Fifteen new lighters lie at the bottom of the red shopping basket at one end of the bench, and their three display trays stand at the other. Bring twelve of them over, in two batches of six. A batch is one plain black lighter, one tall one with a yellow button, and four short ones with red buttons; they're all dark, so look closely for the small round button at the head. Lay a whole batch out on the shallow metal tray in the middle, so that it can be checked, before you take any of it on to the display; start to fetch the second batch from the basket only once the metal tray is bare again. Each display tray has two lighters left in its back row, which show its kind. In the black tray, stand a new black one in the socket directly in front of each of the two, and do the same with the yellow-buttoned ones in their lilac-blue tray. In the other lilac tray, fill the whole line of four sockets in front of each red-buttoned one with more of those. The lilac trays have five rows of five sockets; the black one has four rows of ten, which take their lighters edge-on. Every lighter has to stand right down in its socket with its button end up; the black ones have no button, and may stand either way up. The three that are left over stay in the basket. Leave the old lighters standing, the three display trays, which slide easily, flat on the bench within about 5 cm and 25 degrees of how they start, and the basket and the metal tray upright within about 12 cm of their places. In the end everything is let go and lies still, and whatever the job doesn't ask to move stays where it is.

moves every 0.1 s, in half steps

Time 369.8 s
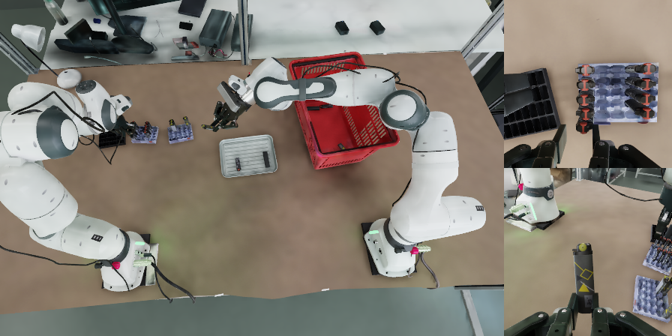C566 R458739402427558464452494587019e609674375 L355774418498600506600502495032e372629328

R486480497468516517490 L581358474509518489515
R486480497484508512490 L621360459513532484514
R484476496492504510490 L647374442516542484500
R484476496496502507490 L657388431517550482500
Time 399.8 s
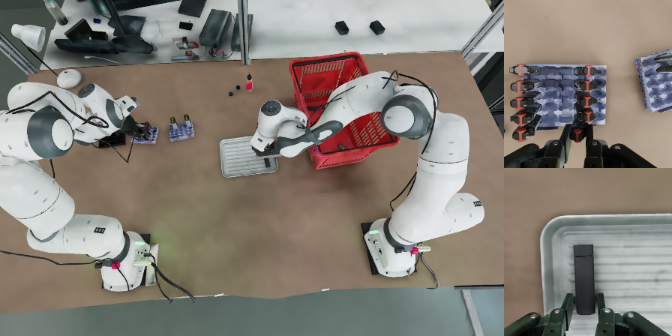C566 R513791398497600499401497486031e605656364 L370778416517598506598483497020e369630330

R500498500500500500468 L501500494498504512490
R500500500500500500479 L502502492497504517490
R478454502497508505479 L505504491496502520490
R455408503494516510479 L505506491496500523490
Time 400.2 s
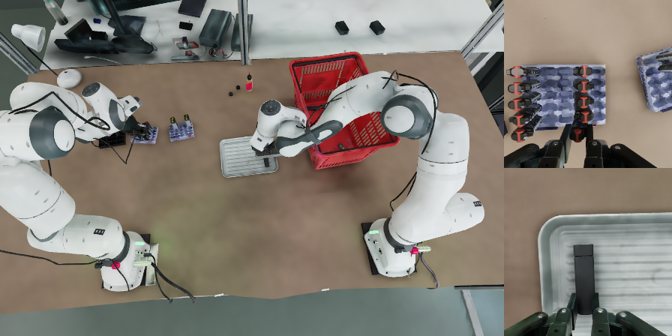C566 R511789398496600500401496487020e606656364 L371778417512599505599488495020e371630330

R420378504485534524490 L506508490497500521490
R399364506474548534490 L504508489497500521490
R388370509465558538490 L501510489497498517490
R382384508460562539490 L501510489497498514490
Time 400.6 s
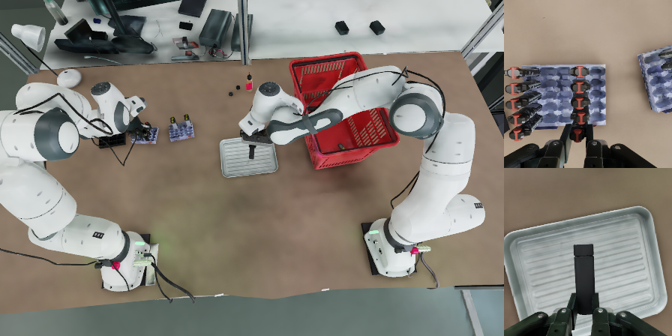C566 R495769399479598493403480511020e607653362 L372778416504600505600496494020e373630330

R376394509454562538490 L498510492497498510490
R368400507450562541490 L496510491498498508490
R367410509443560541490 L495510493498498508514
R371418513440558542490 L495510493498498508512
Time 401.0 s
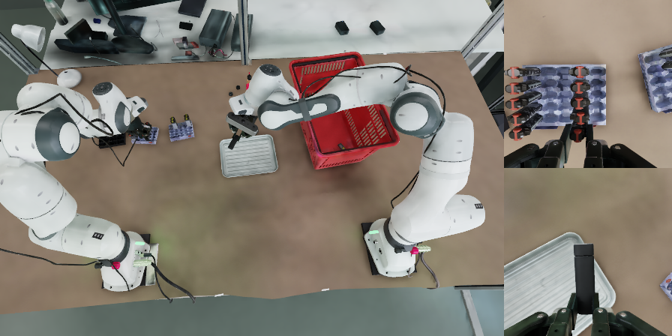C566 R478752399460590482415471545020e607655364 L372778416503600505600497495023e374630330

R383428517436558542490 L495508493498500508512
R393436521434556541490 L497508494498500508505
R406444521430554539490 L497492496
R418450521427552537490 L499474497
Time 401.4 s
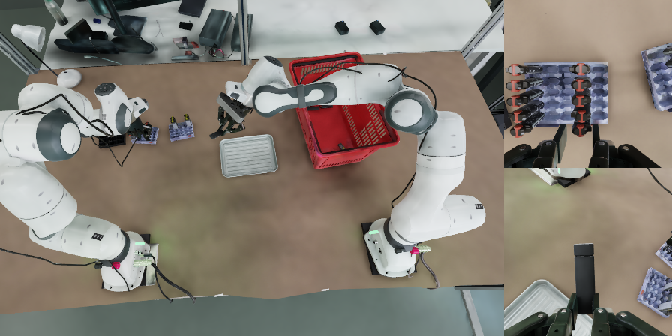C566 R464742399441575470435478573020e607662368 L372778415500600504600500495031e374630329

R433460522423550535490 L498440499
R444466522422548534490 L498408499
R462480523443534528490 L532374488499494493521
R476488523463522521490 L564352476500490488521
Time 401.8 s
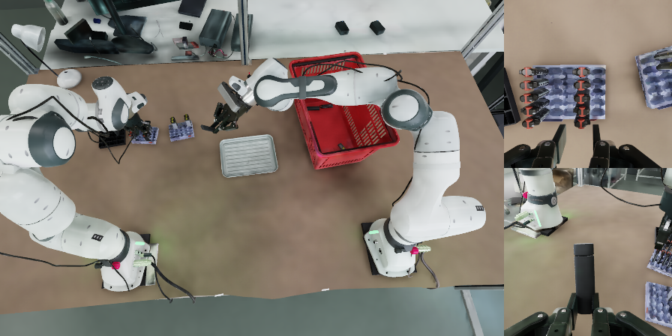C566 R458738399428558462451496587020e609670373 L372772416500600504600500495032e373628325

R484492521480514516490 L601352462502484480520
R486490517487512511490 L626362451502480476507
R487490516490510510490 L638376441502476471500
R489492517492510510490 L644384438502474467500
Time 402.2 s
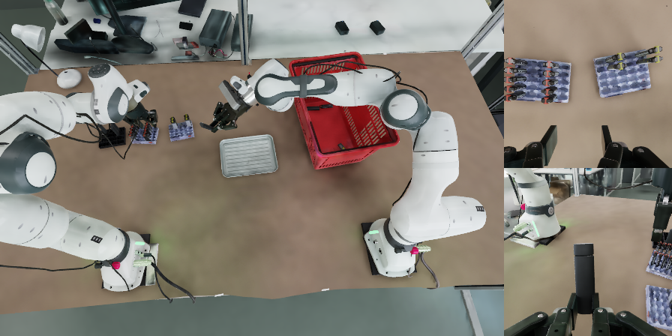C566 R457737400425553461454500589020e610674375 L390750412509599507599490506052e371622307

R492498514493508508490 L642388437502474464500
R497502510497504505490 L641386439502474464500
R500504504 L640384441502474464500
L640382441501474466500
